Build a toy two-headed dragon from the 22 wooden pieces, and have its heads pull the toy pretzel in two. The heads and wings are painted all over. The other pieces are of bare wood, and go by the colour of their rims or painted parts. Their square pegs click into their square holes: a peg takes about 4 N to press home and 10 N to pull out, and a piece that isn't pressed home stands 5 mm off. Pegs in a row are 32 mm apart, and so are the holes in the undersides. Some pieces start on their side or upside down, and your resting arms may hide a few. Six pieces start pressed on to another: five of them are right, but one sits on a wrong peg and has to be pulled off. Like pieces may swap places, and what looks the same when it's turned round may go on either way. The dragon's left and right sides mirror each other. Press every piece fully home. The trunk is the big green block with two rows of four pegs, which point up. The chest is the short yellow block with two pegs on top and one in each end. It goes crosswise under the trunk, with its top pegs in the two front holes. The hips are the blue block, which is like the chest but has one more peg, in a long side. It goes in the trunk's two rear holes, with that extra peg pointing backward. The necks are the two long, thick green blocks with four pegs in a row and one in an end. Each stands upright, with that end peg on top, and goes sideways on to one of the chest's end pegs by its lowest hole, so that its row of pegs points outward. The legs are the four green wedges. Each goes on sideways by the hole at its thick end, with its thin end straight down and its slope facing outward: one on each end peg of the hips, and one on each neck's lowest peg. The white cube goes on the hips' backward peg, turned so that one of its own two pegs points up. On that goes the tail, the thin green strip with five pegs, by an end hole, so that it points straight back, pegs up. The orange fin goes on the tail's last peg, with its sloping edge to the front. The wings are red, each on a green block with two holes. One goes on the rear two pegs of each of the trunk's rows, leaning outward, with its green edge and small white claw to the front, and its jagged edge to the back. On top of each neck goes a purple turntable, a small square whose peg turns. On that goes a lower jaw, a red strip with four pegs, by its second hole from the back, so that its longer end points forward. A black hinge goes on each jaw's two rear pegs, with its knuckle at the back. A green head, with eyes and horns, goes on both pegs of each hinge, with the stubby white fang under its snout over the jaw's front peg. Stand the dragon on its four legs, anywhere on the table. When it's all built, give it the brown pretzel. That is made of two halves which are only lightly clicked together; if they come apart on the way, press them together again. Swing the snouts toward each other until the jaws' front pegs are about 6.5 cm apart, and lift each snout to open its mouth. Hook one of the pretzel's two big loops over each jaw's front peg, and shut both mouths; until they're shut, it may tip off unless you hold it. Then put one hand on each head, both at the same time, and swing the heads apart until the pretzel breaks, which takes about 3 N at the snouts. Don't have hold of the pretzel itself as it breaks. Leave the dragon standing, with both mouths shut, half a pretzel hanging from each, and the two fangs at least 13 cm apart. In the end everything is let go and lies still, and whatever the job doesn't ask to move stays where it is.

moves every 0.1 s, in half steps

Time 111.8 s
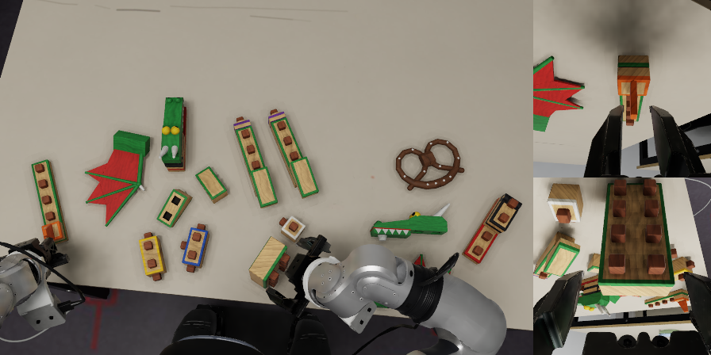C572 R506699277460587528444501417077e561661254 L408713289485587547405501469020e413646232

hold
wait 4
R490512503498502502500
R483522506
R485520506
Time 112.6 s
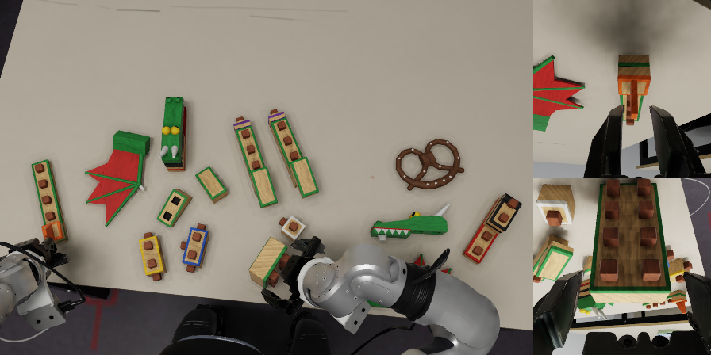C572 R504701276459587526444499417077e560663255 L408713289485587547405501469020e413646232

R489518509
R491516511
R489516511
R493510511
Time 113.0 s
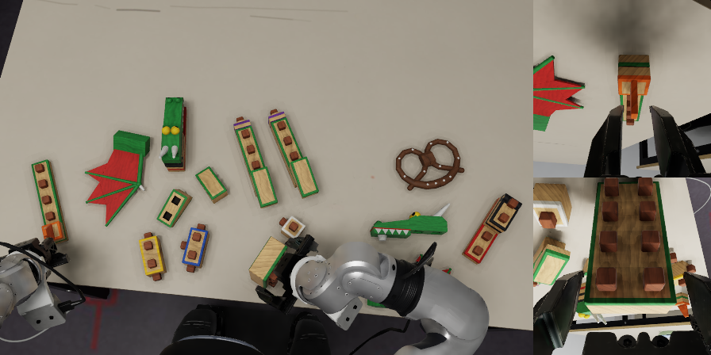C572 R502704278459587527444499417077e559665257 L408713289485587547405501469020e413646232

R493510509
R493510509
R493510507
R495508507
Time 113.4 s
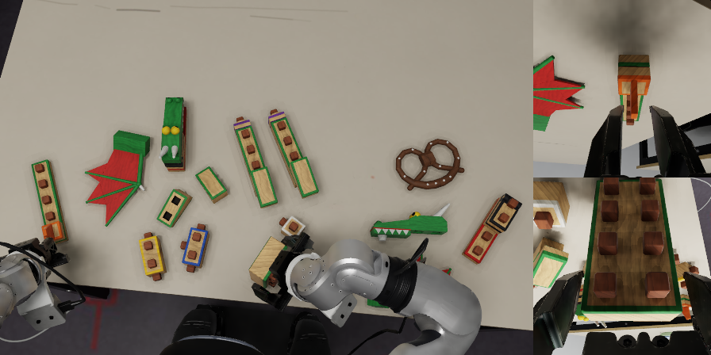C572 R501705279459587527444499417077e557667258 L408713289485587547405501469020e413646232

R496506504
R498502504
hold
R500500502500500502460
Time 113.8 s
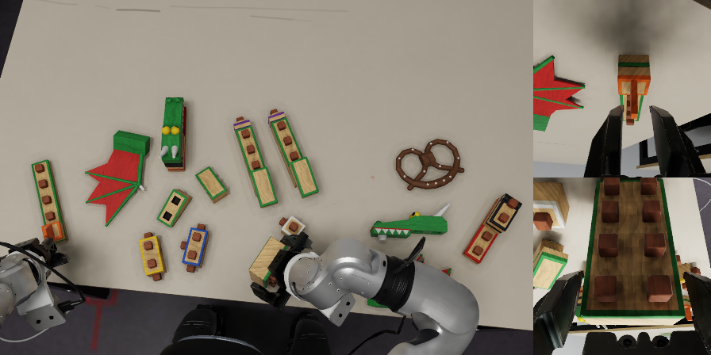C572 R500706279459587527443499418071e557667258 L408713289485587547405501469020e413646232

R500500502500500502460
R498498502500500502460
R498498500500500500460
R498498500500500500460
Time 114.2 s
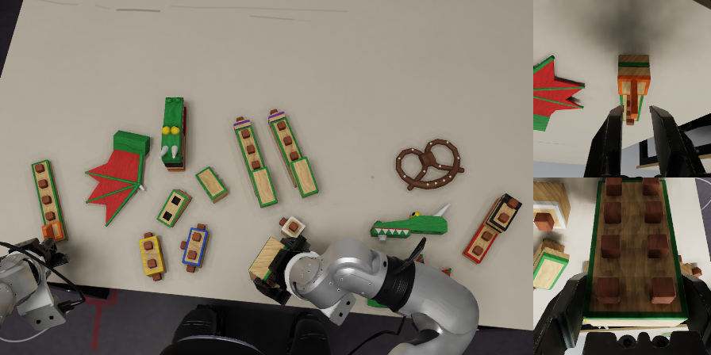C572 R500707280459587527443499418064e557668258 L408713289485587547405501469020e413646232

R498498500500500500460
hold
hold
hold
hold
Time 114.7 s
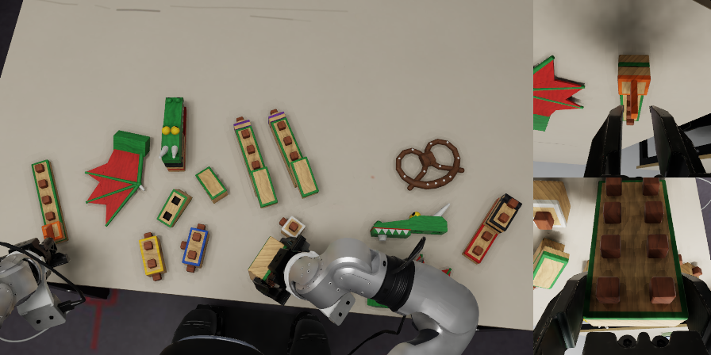C572 R500706280459587527443499418064e557667258 L408713289485587547405501469020e413646232

R500494500
R500488500
R500472500498502500490
R502462500
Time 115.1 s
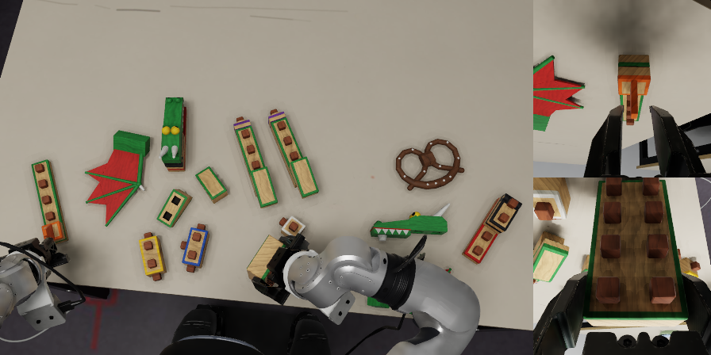C572 R500703280459587528444500417064e556665259 L408713289485587547405501469020e413646232

R494458499480516504490
R487464495462528506490
R479476496449540510490
R477488494445542510490
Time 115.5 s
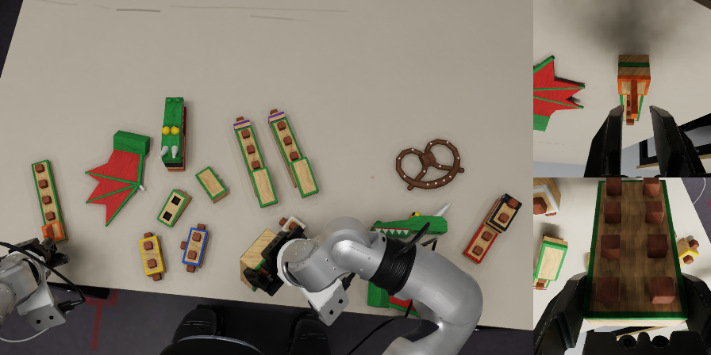C572 R498697280460589520434487426064e554657262 L408713289485587547405501469020e413646232

R475496495443544510490
R475498497445544508490
R472500497445546508490
R470500497447546508490
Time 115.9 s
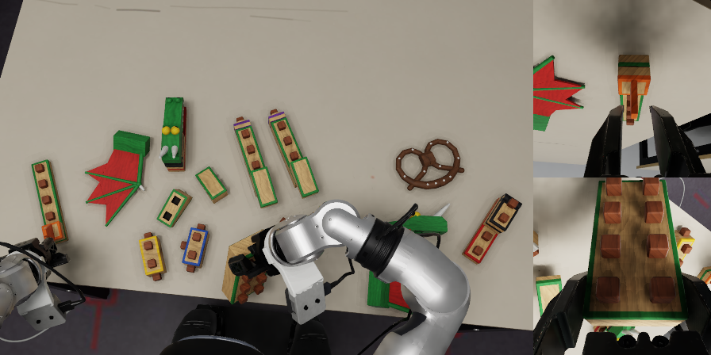C572 R492696280458591499418462457064e550656265 L408713289485587547405501469020e413646232

R468500499447546508490
R466500500449546508490
R462504502449546508490
R458506504450548507490
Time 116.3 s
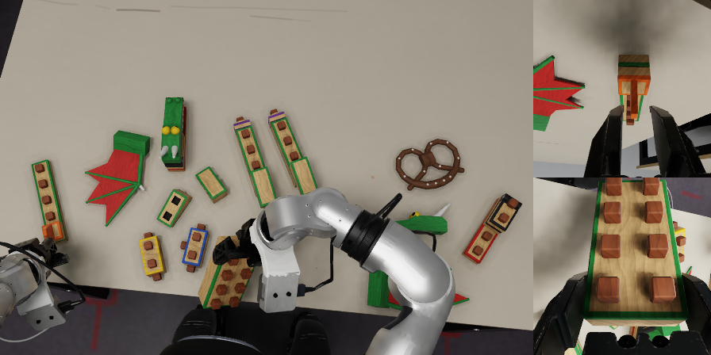C572 R486698280453587484413452494064e545657267 L408713289485587547405501469020e413646232

R454510505451548509490
R452512507452550507490
R447516508452550507490
R441518508453550509490
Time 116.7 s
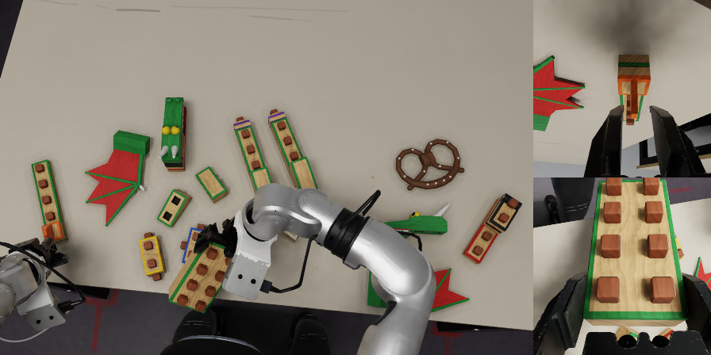C572 R479700280446581476416452527064e541661269 L408713289485587547405501469020e413646232

R437518509453552511490
R435518511455552509490
R431516513455550509490
R427516514453548511490
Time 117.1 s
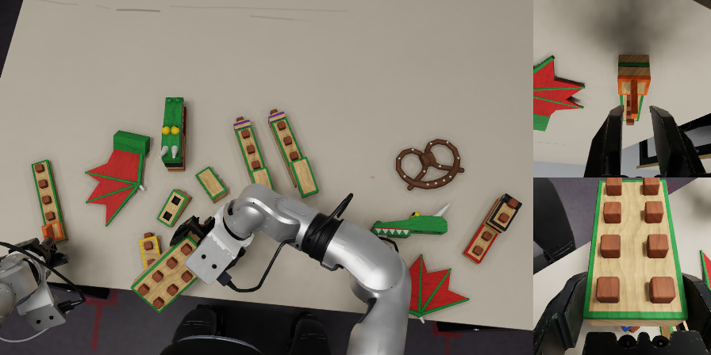C572 R468705281436571473432462562064e535667270 L408713289485587547405501469020e413646232

R425512516451548511490
R424506518451550513490
R426504518453548513490
R429504516455546511490
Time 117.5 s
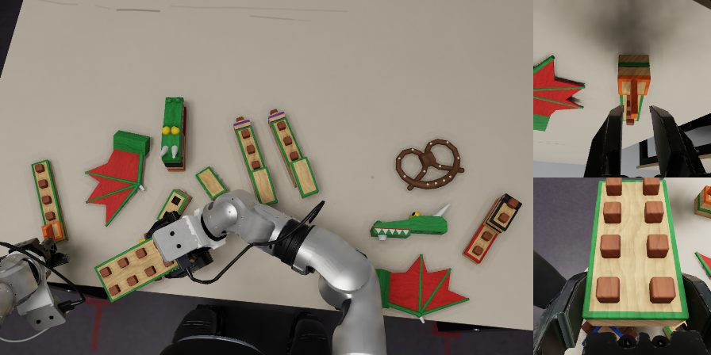C572 R453709282423558474457484589064e525674269 L408713289485587547405501469020e413646232

R437508515459540510490
R447510514465534510490
R469512513479522508490
R487510509490510505490
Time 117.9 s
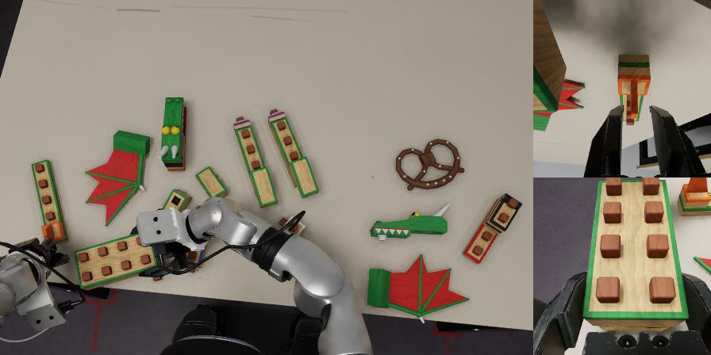C572 R446712284417552477473500596064e518678267 L408713289485587547405501469020e413646232

R494502505
R494496499
R494492497
R496492496
